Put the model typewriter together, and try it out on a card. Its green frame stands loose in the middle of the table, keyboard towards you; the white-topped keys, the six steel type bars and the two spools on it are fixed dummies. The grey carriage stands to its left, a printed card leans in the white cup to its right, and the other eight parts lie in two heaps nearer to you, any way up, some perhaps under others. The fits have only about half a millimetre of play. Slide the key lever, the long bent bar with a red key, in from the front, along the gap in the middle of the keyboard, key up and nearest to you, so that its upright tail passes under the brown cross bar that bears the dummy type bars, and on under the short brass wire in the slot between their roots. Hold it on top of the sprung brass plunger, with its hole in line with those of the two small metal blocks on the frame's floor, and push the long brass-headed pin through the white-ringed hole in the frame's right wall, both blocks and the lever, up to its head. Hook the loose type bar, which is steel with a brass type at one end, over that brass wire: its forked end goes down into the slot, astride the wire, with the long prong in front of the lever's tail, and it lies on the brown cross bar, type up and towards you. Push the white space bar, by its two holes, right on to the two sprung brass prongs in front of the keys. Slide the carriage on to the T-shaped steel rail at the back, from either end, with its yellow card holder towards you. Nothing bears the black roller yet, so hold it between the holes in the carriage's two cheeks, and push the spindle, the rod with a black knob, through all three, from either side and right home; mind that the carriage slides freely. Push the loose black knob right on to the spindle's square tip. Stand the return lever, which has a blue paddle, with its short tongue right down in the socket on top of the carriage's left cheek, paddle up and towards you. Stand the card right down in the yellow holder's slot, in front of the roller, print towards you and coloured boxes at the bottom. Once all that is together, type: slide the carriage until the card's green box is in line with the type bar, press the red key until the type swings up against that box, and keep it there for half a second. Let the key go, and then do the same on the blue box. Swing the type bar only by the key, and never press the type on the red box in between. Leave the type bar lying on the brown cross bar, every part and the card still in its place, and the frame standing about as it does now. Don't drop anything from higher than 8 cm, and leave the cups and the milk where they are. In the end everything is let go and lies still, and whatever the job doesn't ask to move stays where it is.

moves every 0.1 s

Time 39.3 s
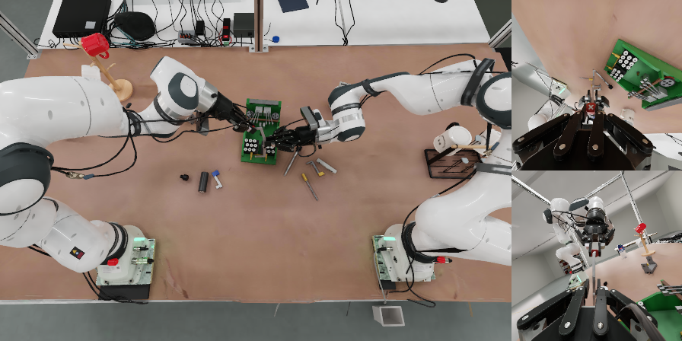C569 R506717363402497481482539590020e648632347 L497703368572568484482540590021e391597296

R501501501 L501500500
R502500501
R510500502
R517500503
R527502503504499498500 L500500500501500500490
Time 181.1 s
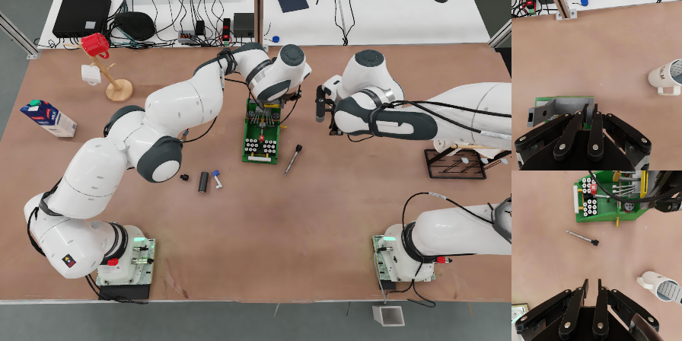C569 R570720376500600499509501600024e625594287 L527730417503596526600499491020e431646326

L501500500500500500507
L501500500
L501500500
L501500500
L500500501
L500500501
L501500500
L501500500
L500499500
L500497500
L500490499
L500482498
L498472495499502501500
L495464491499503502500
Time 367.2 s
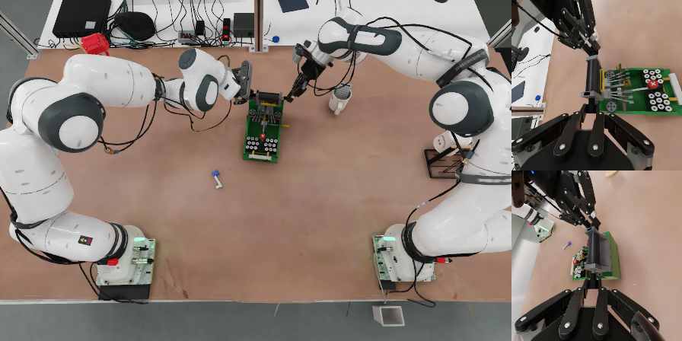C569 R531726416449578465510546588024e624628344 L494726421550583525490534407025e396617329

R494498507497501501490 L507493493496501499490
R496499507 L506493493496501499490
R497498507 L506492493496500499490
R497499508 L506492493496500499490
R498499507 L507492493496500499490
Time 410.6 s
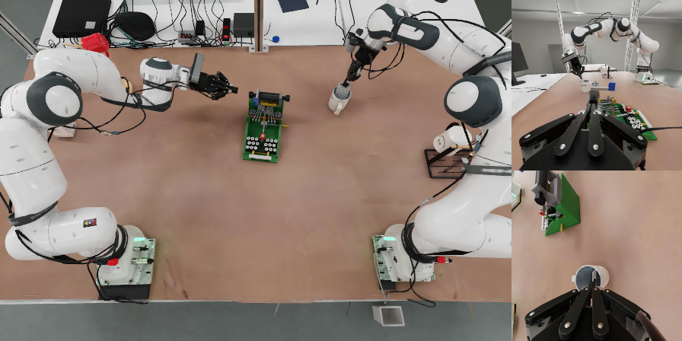C569 R594736442467590471518536591002e642638350 L480720422597522489488500401005e370633346

L510427488493485512495
L510414483492482514500
R500498500 L510418477491479516500
R500496500 L509426474490476518500
R499492498503500499499 L511450469488469520500
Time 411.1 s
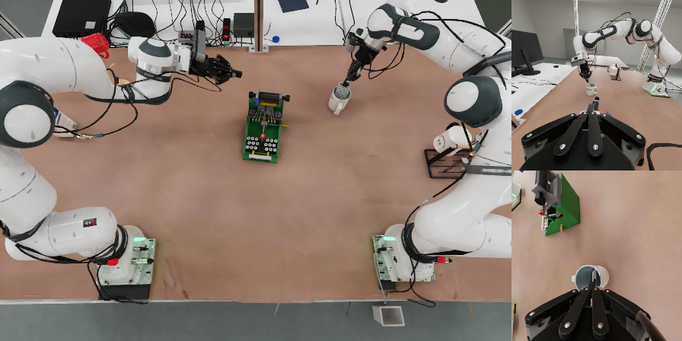C569 R594736442467590471518536591002e642637350 L486690417592539506510489401000e377608322

R499488496505500499499 L515470466487464521500
R498483491510500498499 L520489461487458520500
R498478484513500496499 L519501462488459518500
R500480478510500496499 L516501469491466512500
R502478470511500496499 L507504481493474509500
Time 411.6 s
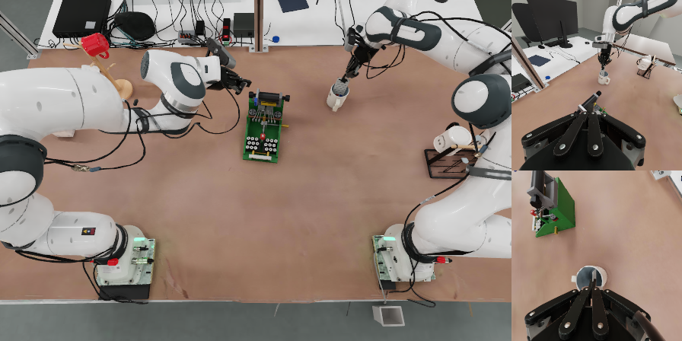C569 R592733445469593483519524595002e642630346 L494687403568564536556486418000e388598300

R505483472507500497499 L503503492495479506500
R506489474504500498499 L504501495496481503500
R506488473507500497499 L507497499497483502500
R504491478506500498499 L510493499498486501500
R503492479504501499499 L510491498498488501500
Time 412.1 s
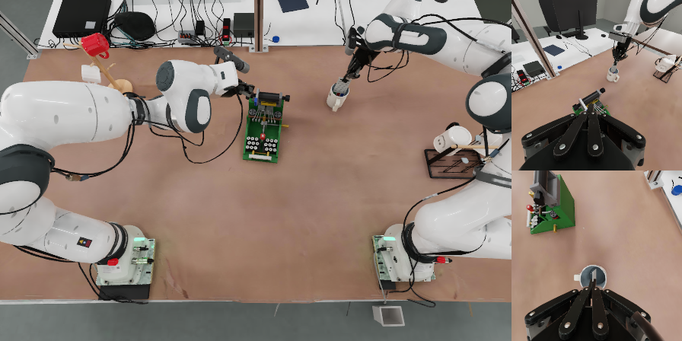C569 R592729442471596492519514597002e641621340 L497689401555570545571488431000e391597298

R504493479 L507491495499488500500
R505494483 L505494490499488500500
R505495485 L502499486499489499500
R503489483505501499499 L506503483497489500500
R502489483504501499499 L507507484497487501500
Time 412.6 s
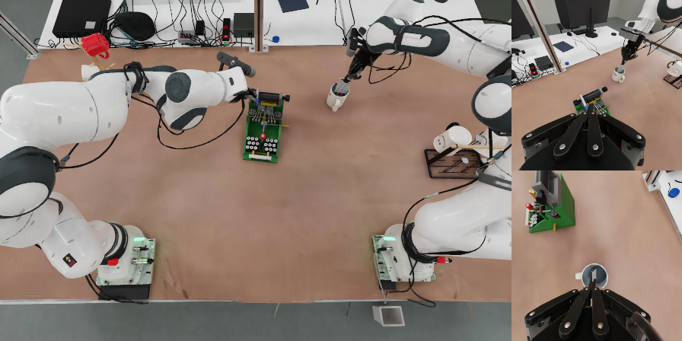C569 R593727441472596496519510598002e642618336 L497691397547572551580489441000e393597296

R501492482 L507506489499487502500
R500489480505500498499 L512511488499481504500
R499493484504500499499 L514507493501482503500
R499484484505500499499 L519525492502480503500
R499475483504500499499 L523545492502480503500
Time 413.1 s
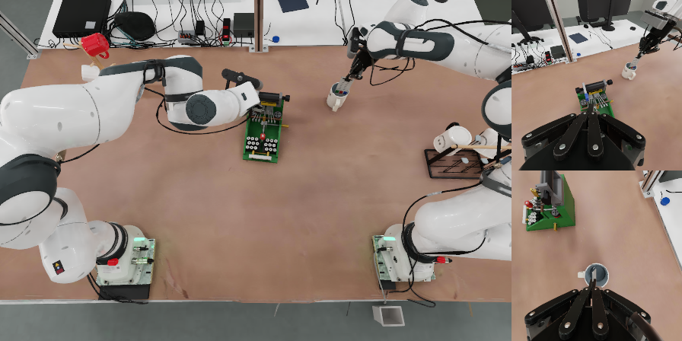C569 R593722438475597503519502598002e640612330 L497698390531575558591493459000e396598294

R497462485 L524568493502479503500
R494453485 L527584494503480504500
R481450482 L529587497503482504500
R470451478497500500499 L529584499504484503500
R450456474496500499499 L527567503505488502500e566541501
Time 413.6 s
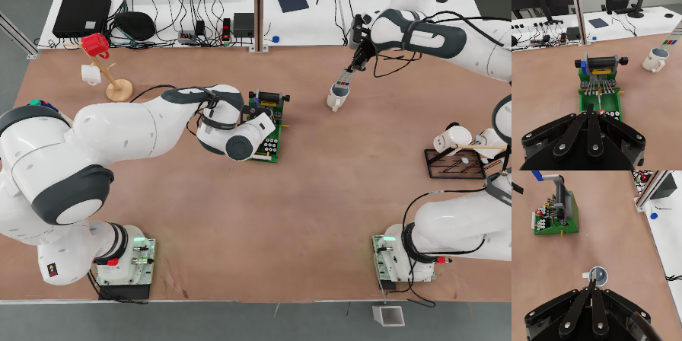C569 R588706436476597507517497599002e637606322 L500728384511577562599500483000e413606296

R435460473496501499499 L524551506505492500500e553537499
R422467473496501499499 L521530509505496499500
R417473473495501498499 L518514509504498499500
R418478474495501497499 L516502509504500498500
R420481476496501496499 L515497507503500498500
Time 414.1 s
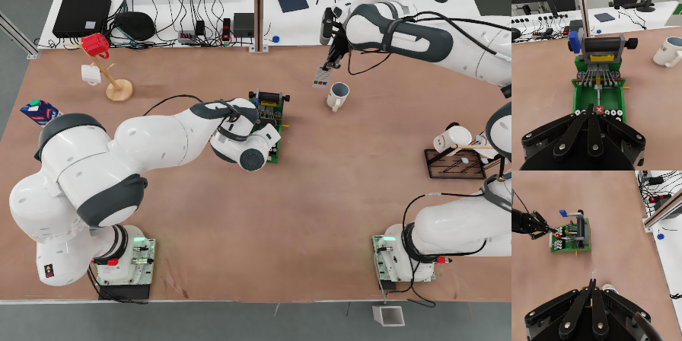C569 R562694426477597505514498599002e631604318 L502740384506576564599502488000e424613297

R420484479496501496499 L514496506503500498500
R418487481496500496499 L514497504503501498500
R417493484495500496499 L514498503502501498500
R416498486495501497499 L514498503502501498500
R420507489495501497499 L513499502
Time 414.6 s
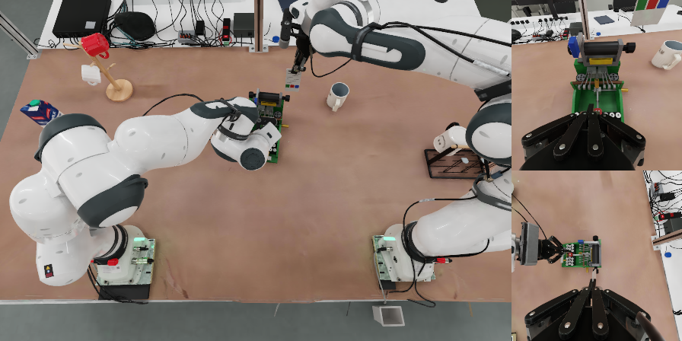C569 R528685415481598504511498599002e620608321 L503738385507575565599501488000e425613297

R424515491495501497499 L510501502
R440527496495502497499 L506503501
R454536500496503497499 L503504501
R474539506496503497499 L500502501
R489538508497503498499
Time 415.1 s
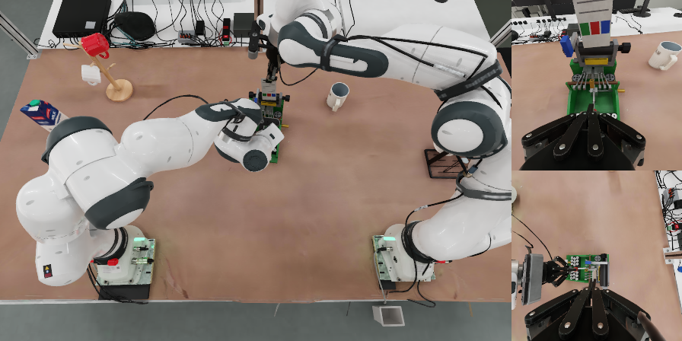C569 R509693411482598501509501600002e610617329 L506739385508575566599500488000e427615296

R496528509498503498499 L499498500
R498519508499504498499 L499498500
R498511505500503498499 L499498499
R496507504500503498499 L499498499
R496507504500503498499 L498499499
R496507503500503498499 L498499499
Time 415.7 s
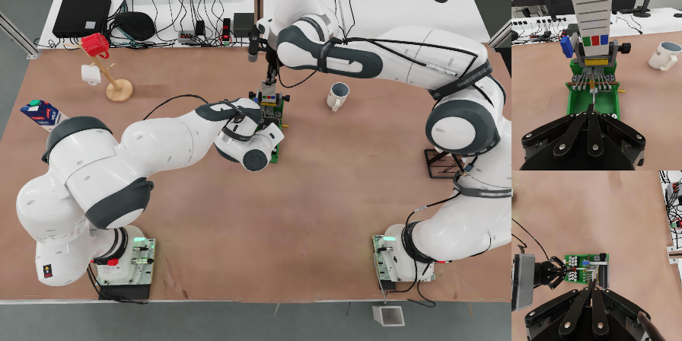C569 R509697412482598500510502600002e609619331 L506739386508575566599500488000e427615296

R496508503500503498499 L498499499
R496508502 L498499499
R497507502 L498499499
R499504502 L498499499
L498499499
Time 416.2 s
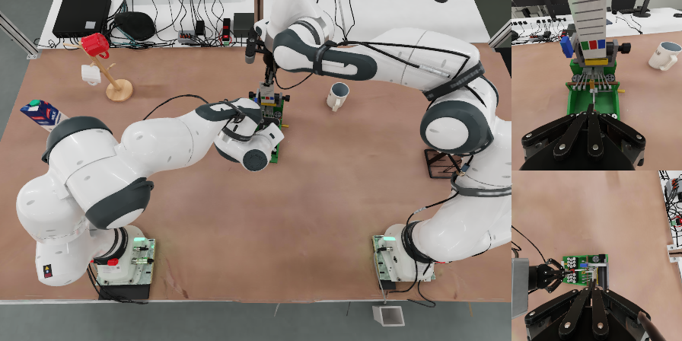C569 R508699413484599501512501599002e607621332 L506739386508575566599500488000e427615296

R502499500 L498499499
R503497499 L499499499
R502498498 L499499499
R501498497 L499499498
R501499497 L499499498
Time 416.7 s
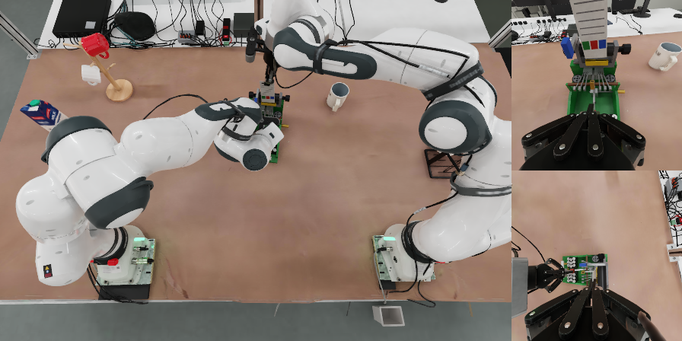C569 R508699413484599500512502599002e607622332 L506739386508575566599500488000e426615296

R501499497 L499500498
R501499498 L499500498
R501499498
R501499498
R501499498
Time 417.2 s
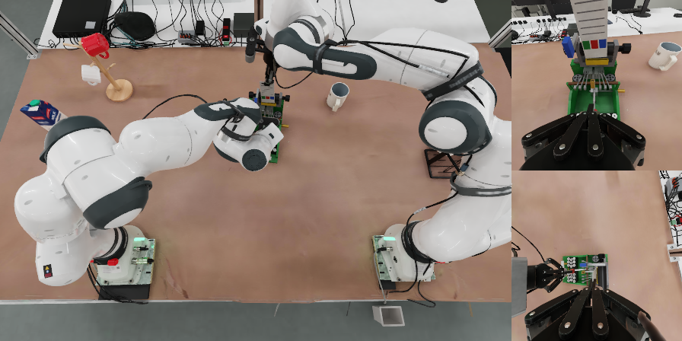C569 R508699413484599500512502599002e607622332 L505739385508575566599500488000e426615296

R501499498
R501499498
R501499498
R501499498
R502499498
R502500499
R502500499
R502501499
R502501499
hold
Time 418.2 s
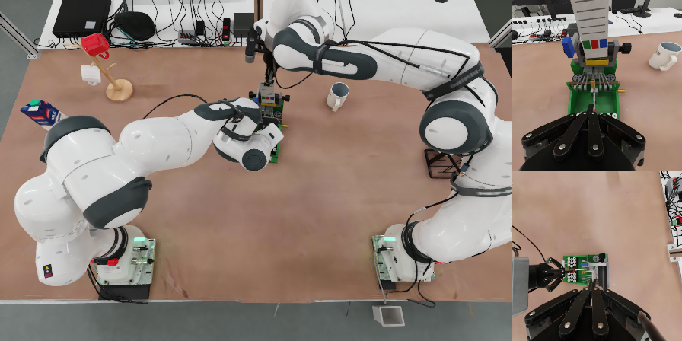C569 R508699413484599500512502599002e607621332 L505739385508575566599500488000e426615296

hold
hold
hold
hold
hold
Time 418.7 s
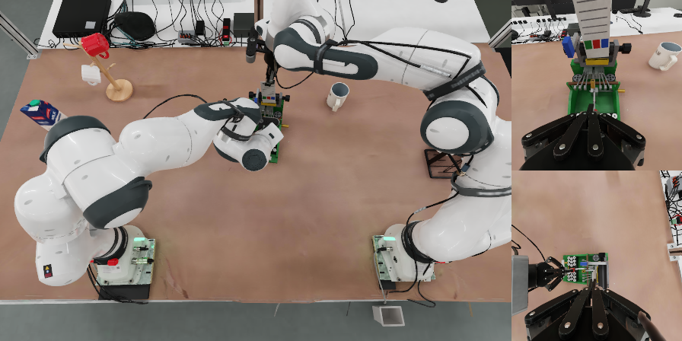C569 R509699413485599500512502599002e607621332 L505739385508575566599500488000e426615296

R498500500
R498500500
R498501501
R498502501
R499503502
R500504504501499500499
R500506505
R500507506
R500507506
R500507506
R499506506
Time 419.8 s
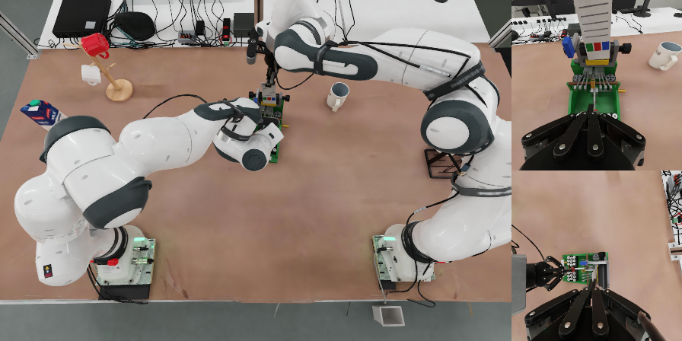C569 R509700413485599500512502599002e608621332 L505739385508575566599500488000e426615296

R499506506
R499505506
R499504506
R499504506
R499503506
R499504506
R499503505
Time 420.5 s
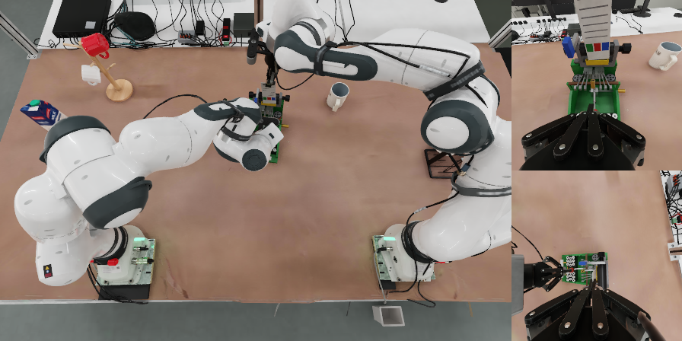C569 R509701413485599501512501599002e608621332 L505739385508575566599500488000e426615296

R499503504
R498503502
R497502501
R497501501
R498500501
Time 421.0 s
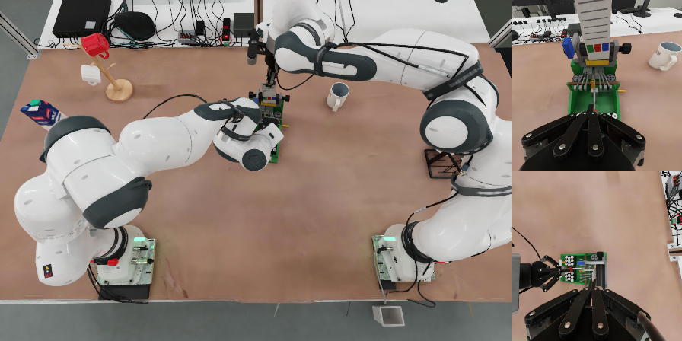C569 R510702414485599501511501599002e608621332 L505739385508575566599500488000e426615296

R498499500
R498499500
R498499500
R498499501
R498499501
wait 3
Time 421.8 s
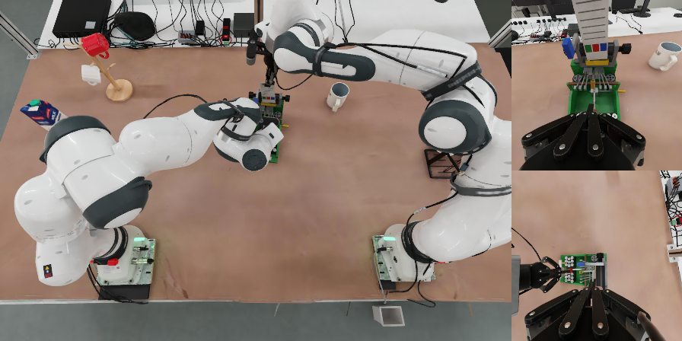C569 R509702414484599502511500599002e607622332 L505739385508575566599500488000e426615296

hold
hold
hold
R502499499
R502499499
R502499499
hold
hold
hold
hold
hold
R500500499
R500501499
R500501500
R500502500
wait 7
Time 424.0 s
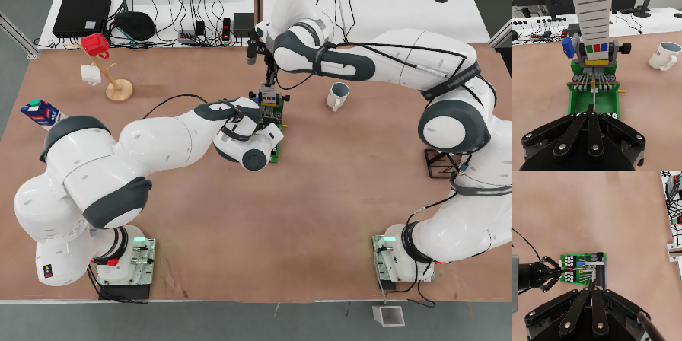C569 R509702415485599501511501599002e607622333 L505739385508575566599500488000e426615296

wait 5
R499499500
R498499500
R497499500
R496499500
R495499500
R495500501
R495500501
R496500501500500501499
R497500501500500502499
R498501501
R499501501500500504499
R501501500500500505499
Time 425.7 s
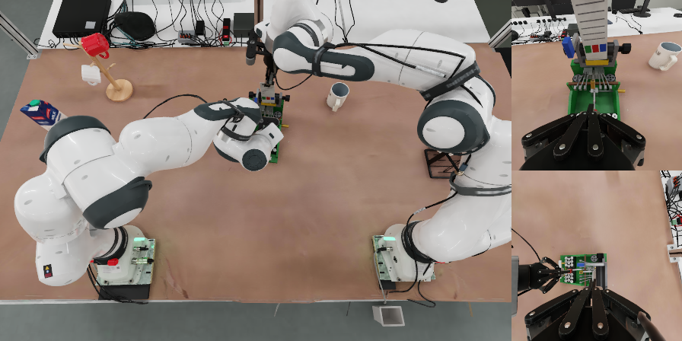C569 R508702415484599501511500599002e607622333 L505739385508575566599500488000e426615296

R502501499500500505499
R503501498500500506499
R504500496500500506499
R505499495500500506499
R507497493500499505499
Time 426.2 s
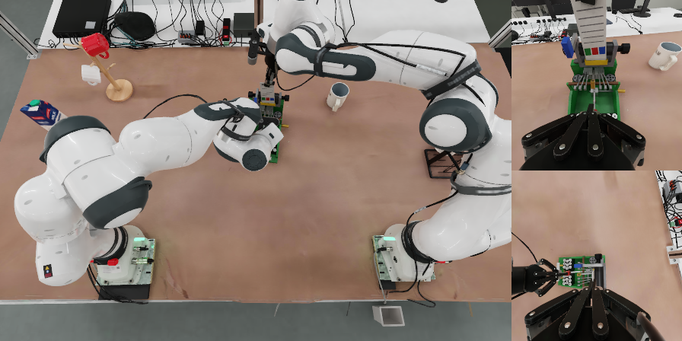C569 R508704416480598502512501599002e608622333 L505739385508575566599500488000e426615296

R507497493500499505499
R507498492500499504499
R507499492500500503499
R506501492
R506502492
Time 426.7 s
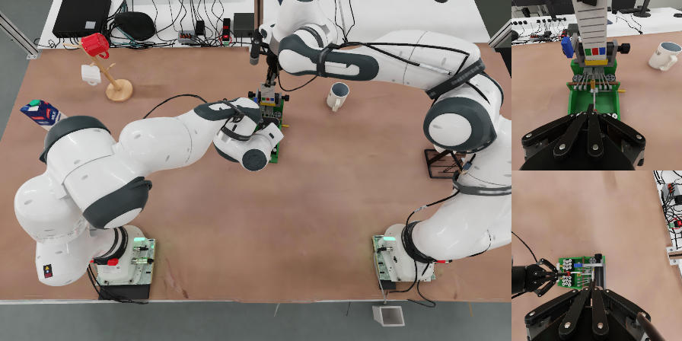C569 R509704416478598502512500599002e610621333 L505739385508575566599500488000e426615296

R507504492
R507504492
R507504492
R507504493
R507504493
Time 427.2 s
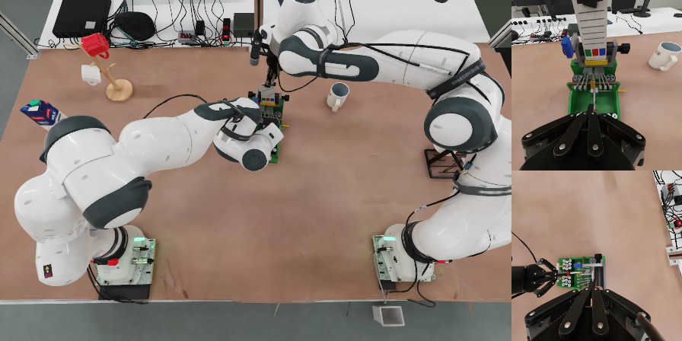C569 R509705416478597503512500599002e610621333 L505739385508575566599500488000e426615296

R507504493
R507504493
R500500500500500500499
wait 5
R501501499501500501499
R502501499
R502501499502500502499
R503502498502500503499
R503502498502500503499
R504503497503500503499
R505503497503500504499
R506503497503500504499
R507504497503500504499
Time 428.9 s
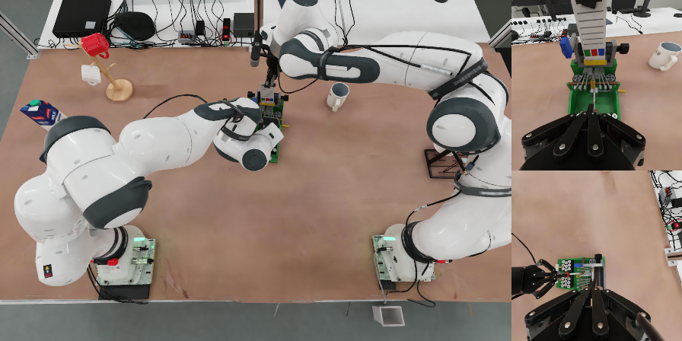C569 R508705416476597504512498599002e611619332 L505739385508575566599500488000e426615296

R507504497502500504499
R507504497502499504499
R500500500500500500499
hold
hold
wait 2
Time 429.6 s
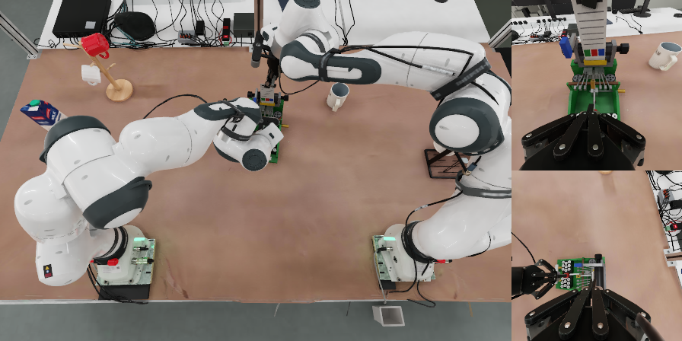C569 R508705415475597505512498599002e611618331 L505739385508575566599500488000e426614296

R501500501500500500518 L500497499
R501500501500500500518 L500493498
R501499500500500500518 L498483497
R501497500500500500507 L495474495500501501500
R501491500 L482467498498507503500
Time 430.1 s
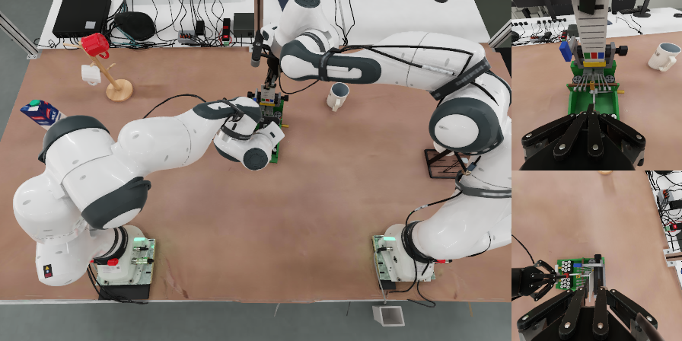C569 R508704416475597505512498599020e611619331 L506737386508575566599501487000e424613297

R501485499 L468464501496512504500
R501480499 L448469510491521506500
R501478497 L434476517488528507500
R501482496 L442483514489523505500
R502487495 L452488512490522504500
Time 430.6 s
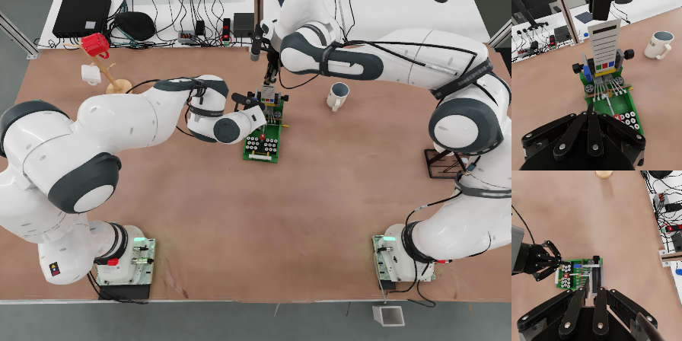C569 R508699417475597506512497599020e611619331 L491729394516581556592508462000e412607301

R502492494 L468490506492522503500
R503493493 L480493501493524503500
R502494493 L482492504494524502500
R503494493 L483491504496519501500
R503494494 L483490507496520501500
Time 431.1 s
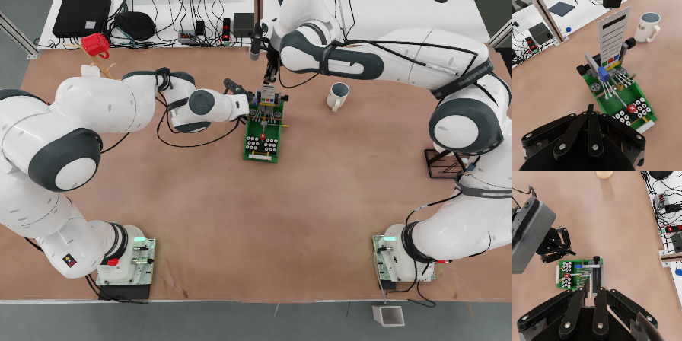C569 R508698417475597505512497599020e611619331 L483728400525587543578508438000e402605309

R504495495 L484488508497522501500
R504495495 L487486506497520500500
R504495495 L483489512497523501500
R503495495 L483487516497525501500
R503496495 L487490523497532500500
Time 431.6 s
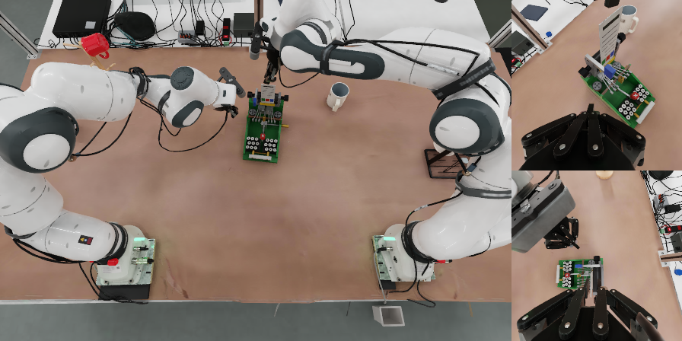C569 R508697417476597506512497599020e611618331 L478725404534590529556505418000e390605316

R503499496 L494490525498530498500
R502501496 L499491536497537496500
R502503497 L504493530497528495500
R502503498 L517494535497533493500
L529495539497537491500
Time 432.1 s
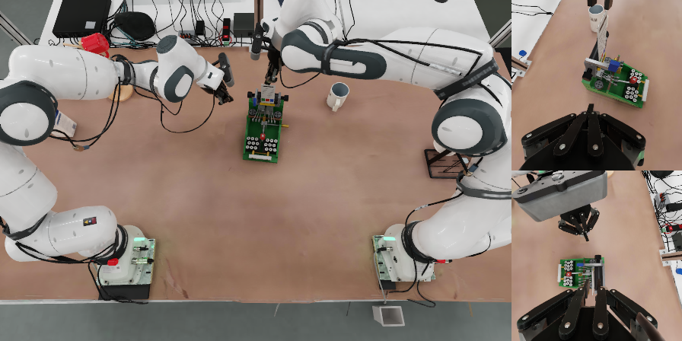C569 R509697415476597505512498599020e611617330 L474723413542590509517502402000e376613329

L537501534497534491500
R498499501 L539506532498527491500
R498499501 L531512524499516493500
R498499501 L523516515501508496500
R498500502 L514510509502504499500
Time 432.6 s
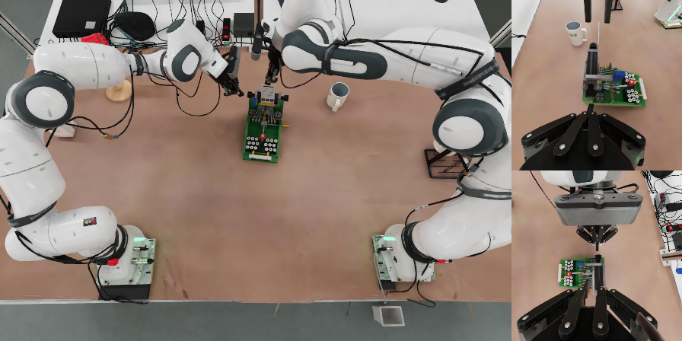C569 R509697415476597505512498599020e612617330 L485726421552585492490497401000e374629343

L507504506503502501500
L502498506503501502500
L499496507503501502500
L498497506503501502500
L498498506503501502500
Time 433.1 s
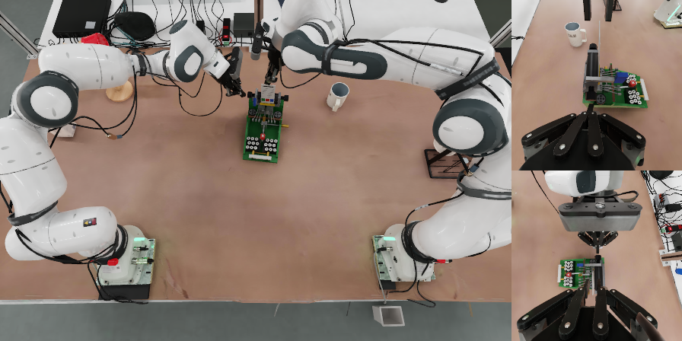C569 R509697415475597505512498599020e612617330 L486727421552585492489498401000e374631345

L499498504502500502500
L500498502
hold
hold
hold
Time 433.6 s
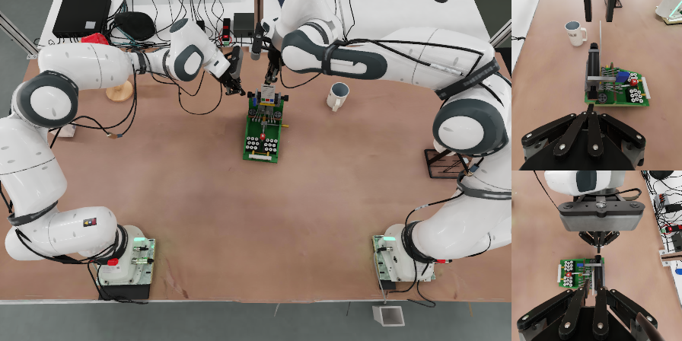C569 R509697415475597505512498599020e612617330 L486726422550586493488499401000e374631345

hold
hold
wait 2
L501501499
L503500499
L506500498
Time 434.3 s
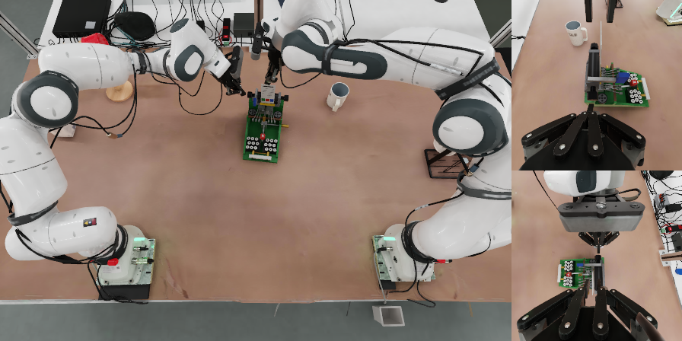C569 R509697416475597505512498599020e612617330 L486726422550586493489499401000e375631345

L508500498501501501500
L507500499
L507500500
L506501501
L505501501
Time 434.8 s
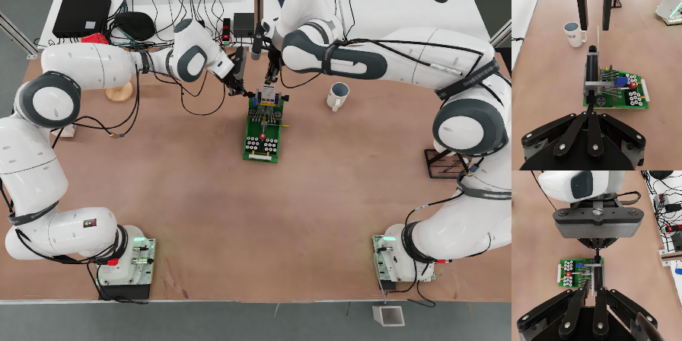C569 R509697416475597505512498599020e612617330 L489725421550587493488499401000e376631344

L505502502
L505502502
L505502502
L504503502
L503503502
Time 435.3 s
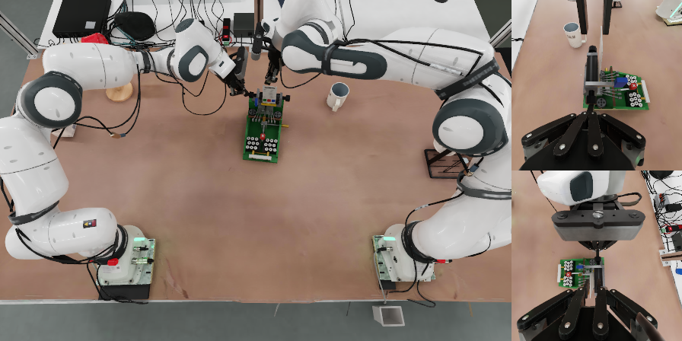C569 R509697416475597505512498599020e612617330 L490725421550587493488499401000e377631345

L503503502
L502502502
L502502502
L502502502
L501502501
hold
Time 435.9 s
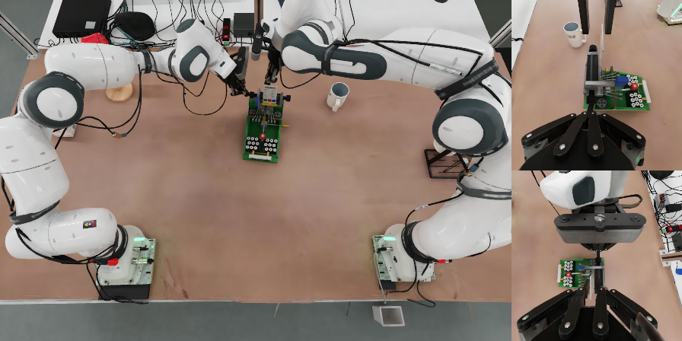C569 R508697416475597505512498599020e612617330 L490726421549587493488499401000e378631345

hold
hold
L499497501
L497495501
L494490501
L490485500500499500500
